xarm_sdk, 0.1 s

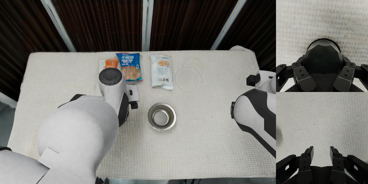R 463 -321 200, 0 0 -100, -8 -100 0, 36. L 482 140 41, 0 1 -100, -97 -26 0, 68. Camera 216 33 883, 40 3 -92, 11 -99 1
right.set_servo_cartesian([463.1, -320.9, 199.7, -180.0, -0.1, -4.6])
right.set_gripper_position(360)
left.set_servo_cartesian([482.1, 139.6, 41.1, -180.0, 0.3, -75.0])
left.set_gripper_position(676)

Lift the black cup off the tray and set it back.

left.set_servo_cartesian([479.7, 138.4, 57.5, -180.2, 0.1, -75.0])
left.set_gripper_position(530)
